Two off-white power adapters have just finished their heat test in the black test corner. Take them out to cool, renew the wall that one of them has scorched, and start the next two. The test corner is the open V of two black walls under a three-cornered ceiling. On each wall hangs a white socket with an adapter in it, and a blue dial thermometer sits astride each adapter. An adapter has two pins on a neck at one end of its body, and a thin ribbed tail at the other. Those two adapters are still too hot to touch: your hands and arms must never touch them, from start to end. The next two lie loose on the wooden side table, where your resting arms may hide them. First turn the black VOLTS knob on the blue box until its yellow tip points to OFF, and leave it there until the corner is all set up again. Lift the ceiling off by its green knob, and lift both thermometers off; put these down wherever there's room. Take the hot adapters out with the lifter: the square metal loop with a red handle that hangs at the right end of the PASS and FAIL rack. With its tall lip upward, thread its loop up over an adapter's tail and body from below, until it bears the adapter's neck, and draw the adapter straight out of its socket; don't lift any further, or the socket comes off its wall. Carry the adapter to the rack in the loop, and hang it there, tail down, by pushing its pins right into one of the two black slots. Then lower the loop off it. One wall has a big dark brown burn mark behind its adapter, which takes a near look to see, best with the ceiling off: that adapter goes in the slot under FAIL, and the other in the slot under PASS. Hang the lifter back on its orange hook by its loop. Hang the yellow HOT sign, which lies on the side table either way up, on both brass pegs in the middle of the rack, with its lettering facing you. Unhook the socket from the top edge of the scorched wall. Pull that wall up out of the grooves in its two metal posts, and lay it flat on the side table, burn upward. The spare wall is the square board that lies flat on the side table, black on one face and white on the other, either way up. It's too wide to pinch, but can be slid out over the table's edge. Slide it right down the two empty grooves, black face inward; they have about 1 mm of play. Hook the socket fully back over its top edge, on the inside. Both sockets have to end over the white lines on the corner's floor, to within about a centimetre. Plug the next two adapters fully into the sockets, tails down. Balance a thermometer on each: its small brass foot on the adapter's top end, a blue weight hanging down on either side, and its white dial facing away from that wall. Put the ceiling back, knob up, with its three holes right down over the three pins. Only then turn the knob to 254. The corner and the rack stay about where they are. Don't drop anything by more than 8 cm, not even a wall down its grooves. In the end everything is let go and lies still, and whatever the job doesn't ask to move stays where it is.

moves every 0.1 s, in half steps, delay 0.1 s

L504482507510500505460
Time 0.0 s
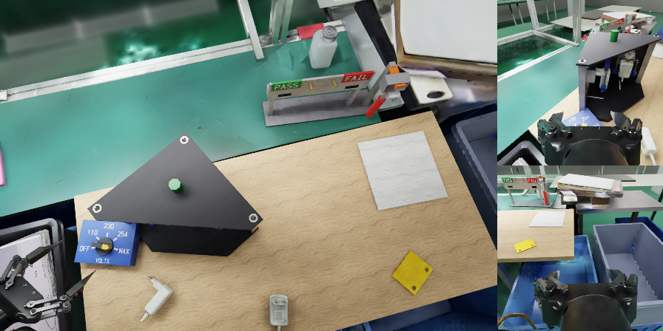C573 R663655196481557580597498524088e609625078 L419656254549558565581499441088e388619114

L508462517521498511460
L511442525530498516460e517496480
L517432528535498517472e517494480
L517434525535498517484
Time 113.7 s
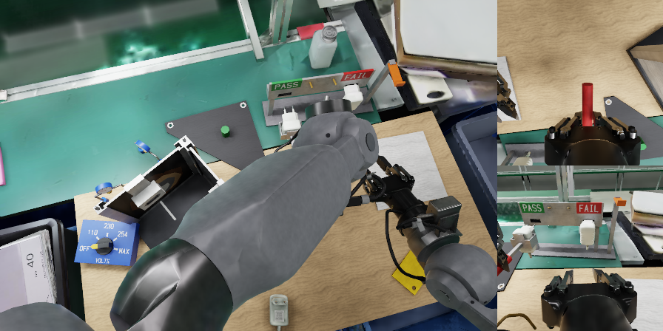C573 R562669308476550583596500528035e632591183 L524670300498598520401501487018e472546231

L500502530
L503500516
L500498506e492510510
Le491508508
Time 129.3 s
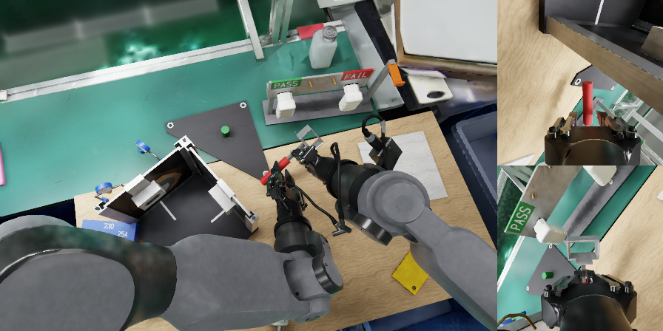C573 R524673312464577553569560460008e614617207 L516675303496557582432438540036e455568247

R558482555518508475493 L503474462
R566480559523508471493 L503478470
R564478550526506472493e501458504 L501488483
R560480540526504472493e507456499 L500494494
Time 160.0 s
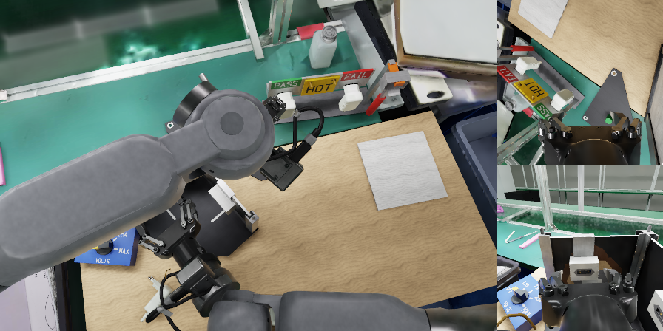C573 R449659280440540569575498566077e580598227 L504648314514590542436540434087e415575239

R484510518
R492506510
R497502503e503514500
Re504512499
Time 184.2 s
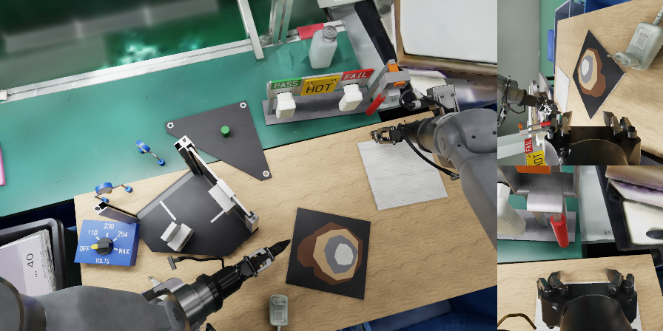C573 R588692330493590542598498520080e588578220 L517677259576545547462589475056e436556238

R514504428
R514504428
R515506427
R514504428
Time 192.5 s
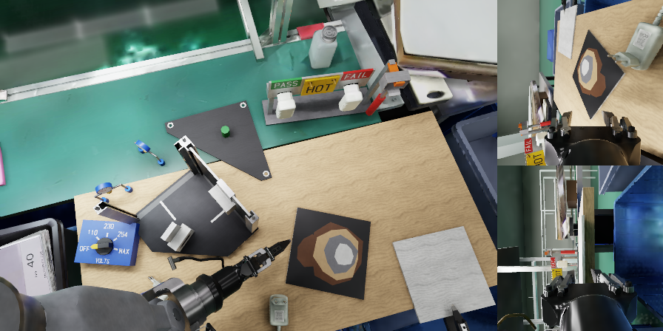C573 R608691228480501598503600499030e640607123 L517677259576545547462589475056e436556238

R496500501
R496500501
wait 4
R499498501500500500470
R499500501500500500470
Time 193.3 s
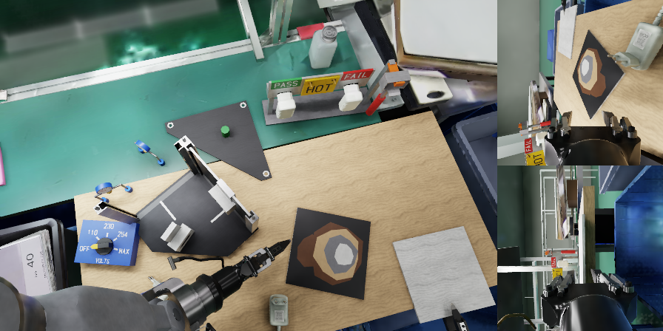C573 R608691228480501598502600500024e640608123 L517677259576545547462589475056e436556238

R500500500500500500481
R500500500500500500496
R500500500500500500496
R500500500500500500495
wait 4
R500474500 L491480478492506500474
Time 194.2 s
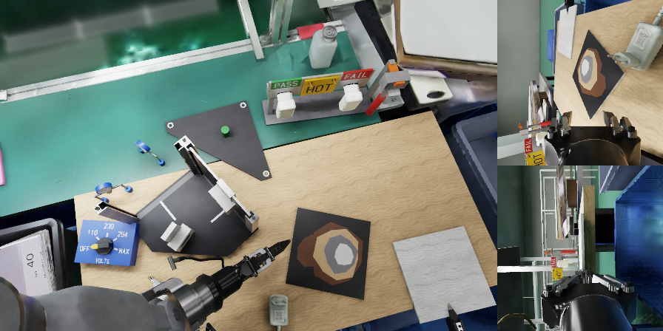C573 R608691229480501598502600500005e640607123 L517677259576545547462589475056e436555236

R497450500 L482460457482512500474
R485446498500494503495 L479438438480520496483
R469456496498490507495 L483428424483528491500
R447460492498484510496 L485432424489530488500
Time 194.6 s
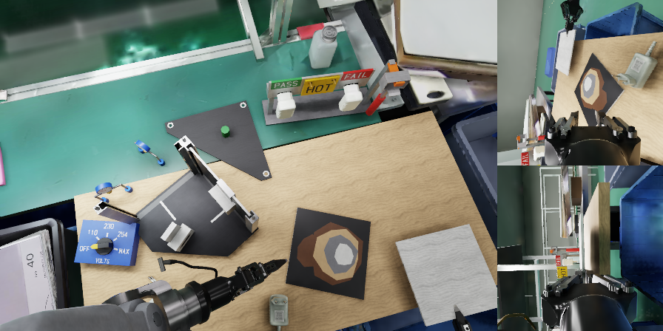C573 R607683229478501598502600499005e641600124 L516670249581548533461587469031e434545228

R428462489498480515496 L492436429495530486500
R410458487496474520495 L502438431497532481500e460486461
R400452485496470520495 L509442432498532480500e459496472
R396448486496468520496 L519452453501528483500
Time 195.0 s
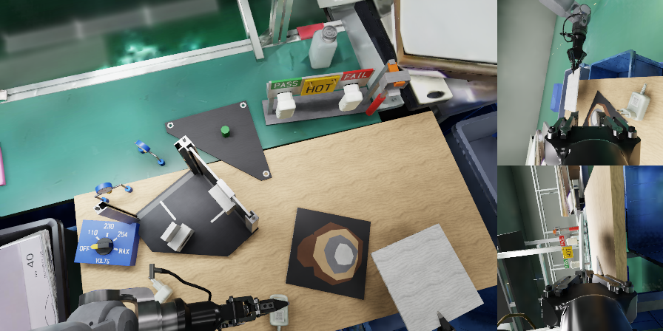C573 R590674226461500592490599496005e640592126 L515655229592539505463589473031e428537217

R396450486495468521496 L527462465499524487500
R399450486495470521496 L539476478502520490500
R402450486496472520495 L546488488502516493500
R420458489499476517496 L541496495500510494500
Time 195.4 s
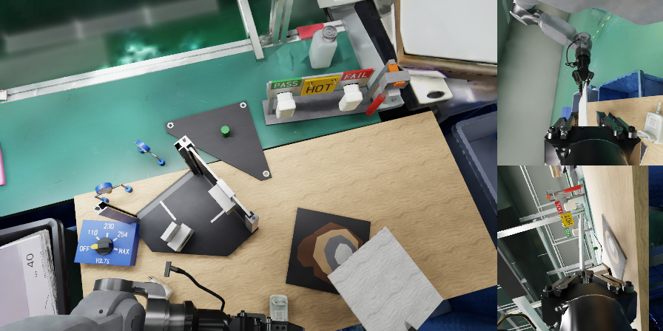C573 R569665223442497581477597488005e640588127 L521649222594532490467592479031e426538217

R439466493499482514496 L534500502500506497500
R459478496498488510495 L518502502
R468480497500490506496 L506502503
R483488499 L500502503
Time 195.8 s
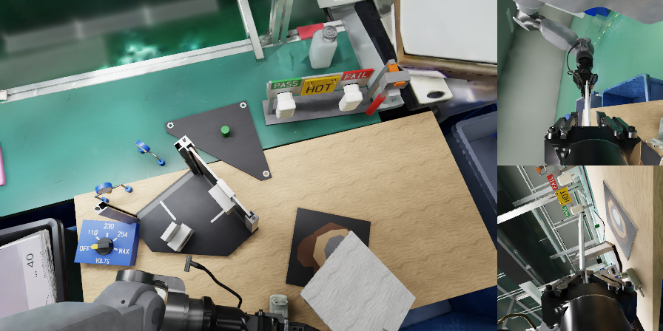C573 R557659221433493574471594483005e640590127 L526649221595529486468593480031e429540221

R496494501 L500502503
L500502503
L500502503
L500502503
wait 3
L528508499
L558516496
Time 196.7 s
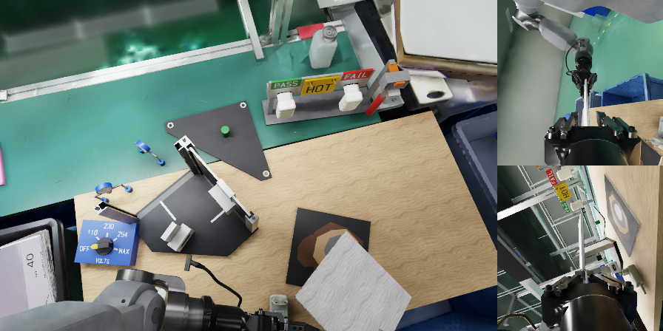C573 R556658221431492572471594483005e640590127 L527649222595530487468593480031e430541222

L563516486
L552514486
L536510489
L526508493
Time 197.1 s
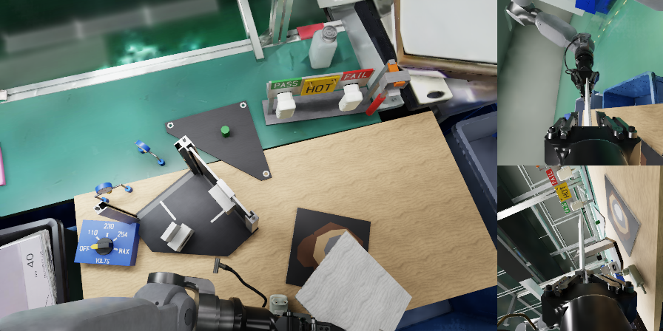C573 R556658221431492572471594483005e640590127 L538652221595530487468593480031e437544228

L513504496
L504500499
hold
hold
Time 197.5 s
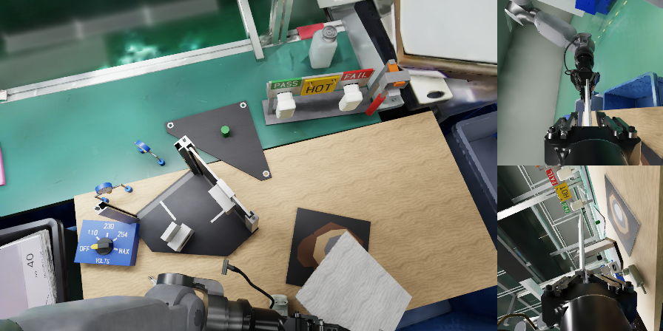C573 R556658221431492572471594483005e640590127 L541653220594530487468593480031e439545230

L500500500500498500469
L500500500500498500469
L499500496497500500481
L499498496
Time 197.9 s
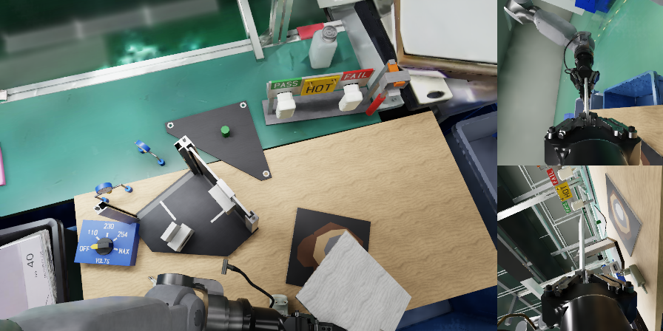C573 R556658221432491572470594483005e640590127 L541653221595530488468593480005e439545230

L499498496
L500498494
L500498494
L499498496
L499498496
L500498494
L500498494
L499498496
L499498496
L500498494
L500498494
L499498496
L499498496
L500498494
L502498496
L499498496
L499498496
L500498497
L502498496
L500498494
L499496496
L500496497
L502498496
R500498500500500500525 L500498494
R500498500500500500525 L499496496
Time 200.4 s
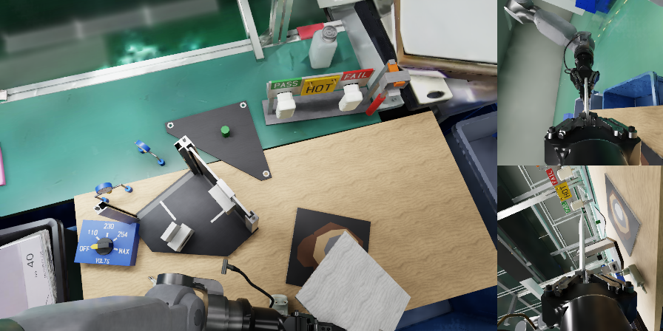C573 R556658221431492572470594483007e640590127 L541653221594530487468592480005e439545230

R499498499499500501520 L500496497
R499498499500500503505 L500498497
R496498498
R496498498 L500498497
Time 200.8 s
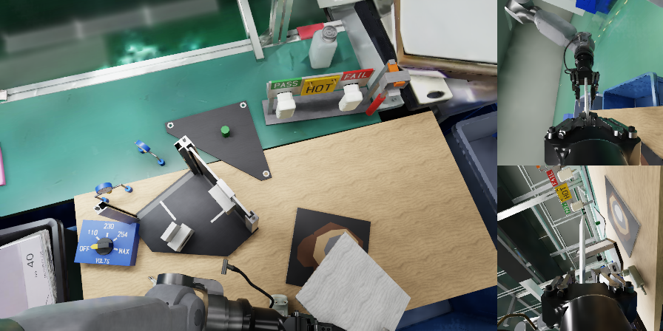C573 R556658221432492573471594483029e640590127 L541653220594530487468592479005e439545230

R496496498 L500498497
R497496497 L500498497
R497496497
R496498498
R496498498
R511498485
R524500470
R532506461
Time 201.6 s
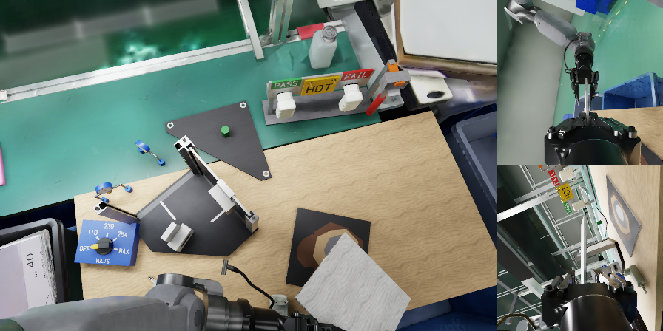C573 R558658219432491573470594484029e640589127 L541653220594530487468592479005e439545230

R533506459
R529506466
R523506471
R509502483
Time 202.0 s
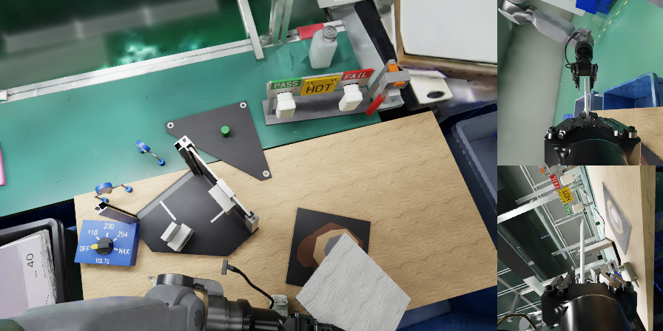C573 R564659212432491573470594484029e639583129 L541653220594530487468592479005e439545230

R500502494
hold
hold
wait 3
R499498499500500500540 L489486529503490503496
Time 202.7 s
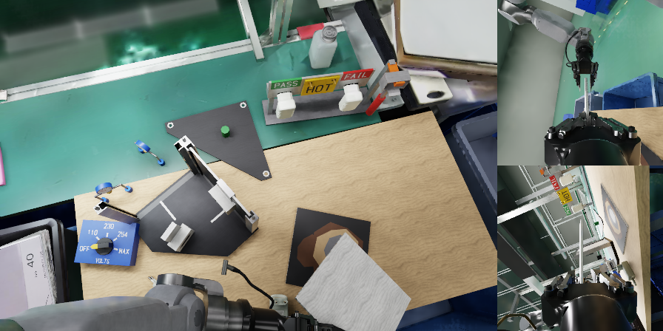C573 R565659211432492573470594483029e639583130 L541653220595530487468592479005e439544229

R500498500500500500540 L477472558504480507496
R500498500500500500533 L467460586505470514496
R500498500500500500514 L461454597506466516496
L457450601508466515496
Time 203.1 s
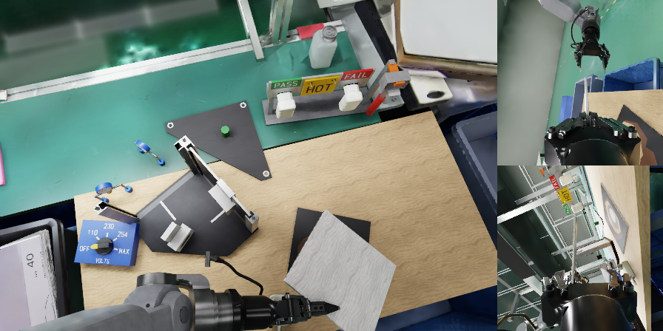C573 R565659211432491573470594483071e639582130 L536647233593536503466591475005e437536218

L454452601506464516496
L452452600506464516496e489454402
L451450598505466514496e486466410
R481500509506498492500 L448448598504466513496
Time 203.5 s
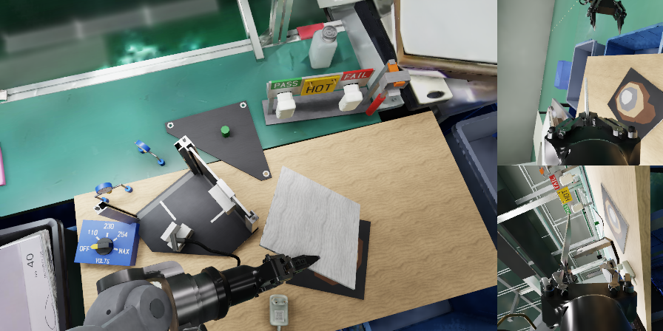C573 R565659211432491573470594483073e639583130 L527638254585545528464587468005e436525199

R464498517514494482500 L444448602505464514496
R446492527521492478500 L437450597504466513496e489486437
R437492532524492473500e503536479 L433452596502466511496e471496450
R433490533525490474500 L423448591500464506496
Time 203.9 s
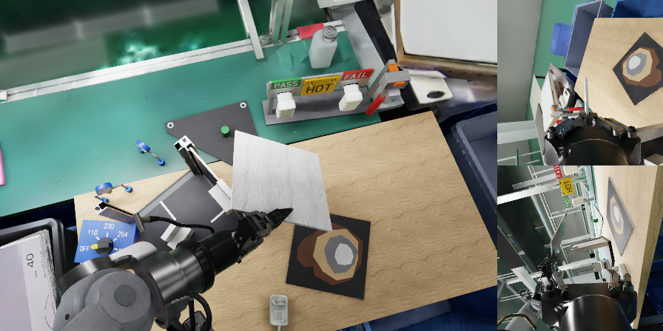C573 R557660215428495569485598492073e640586128 L515630273570553548465584459005e436520185

R433488533525490474500 L417450581498466504496
R434490535526492472500 L412454566492466500496e467504460
R433488533526490472500 L409452555486466494496e454508461
R433488533525490474500 L416450541484466485496
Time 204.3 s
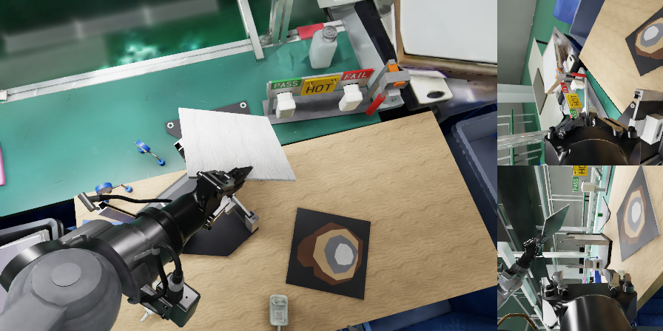C573 R543660221422500563506599508073e640595125 L498622287556557560476581446005e432520177

R436488536525492474500 L418452531484468485496
R436490534527492473500 L421456520482470484496
R436488534527490473500 L423454516481472482496e462514461
R434492535524490473500 L426456510481474479496e459516464
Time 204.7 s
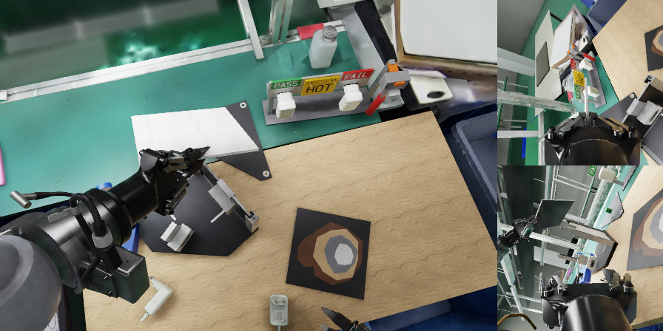C573 R531660226419505558523594524073e640607123 L484615292549559564496575434005e426521170

R436494536525490474500 L430456509483472478496
R434498535525490474500e474618516 L433460506481474479496
R436502536526492472500e468616524 L436460504480476478496
R436502536527492473500 L439460504480476478496
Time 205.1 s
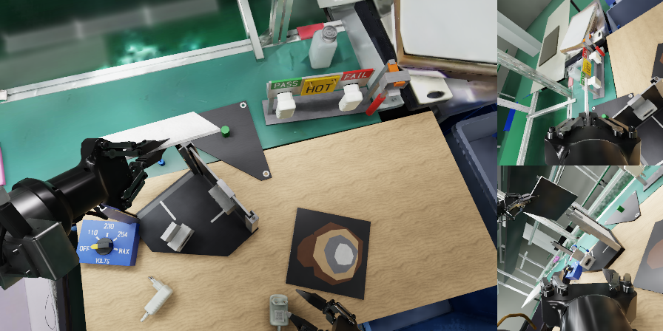C573 R516662234416514553542579544073e636631127 L469607293546562563523560424005e419524163

R436506534525490474500 L442462504480476478496e470516484
R437514535524492473500 L449464503479478476496e469516490
R439518536524492473500 L456466502479480473496
R434520535524490473500 L464470502479480473496
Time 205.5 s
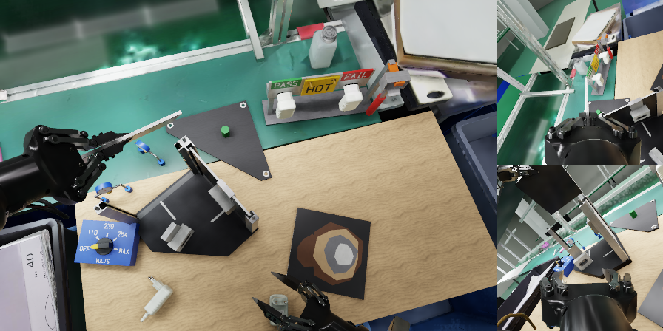C573 R503665241417523550553560561073e629650138 L458602292546565560545541421005e414527161

R436522536524490473500 L470474503479482473496
R436522536524492473500 L482478500479486473496
R436524536523492471500 L489482499477486472496
R435524532523490471500e468512599 L496486498480490475496
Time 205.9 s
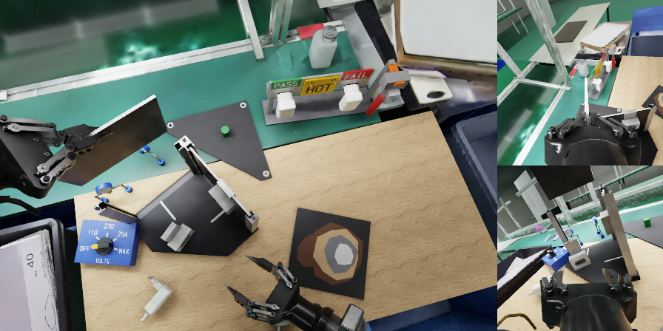C573 R489670248419531550558536573073e620660154 L453598292552565555561517423005e411528162

R437522535524490473500e471498602 L496488498483492478496e478514512
R440524535523490471500 L497494500488494484496e478514509
R440524532521492473500 L500496500494496487496
R453518526517494480500 L501506499496498493496
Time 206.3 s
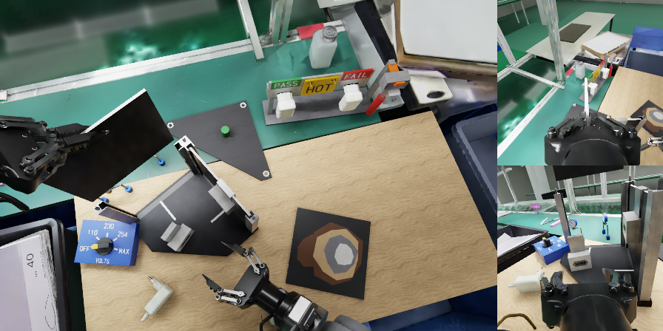C573 R476675254423539550558511581073e613662172 L452597292557564552567500426005e408531164

R466514520512496486500e489468569 L501518499
R484508515506498492500e503466548 L501514499
R495502507 L501506499
hold
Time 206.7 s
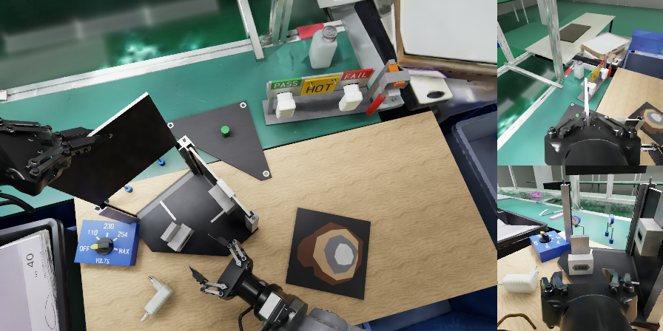C573 R471677257425542551556500583073e610659183 L452600292558564551567498426005e407531165

hold
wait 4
L500502500500500500508
L500506500
L499510501
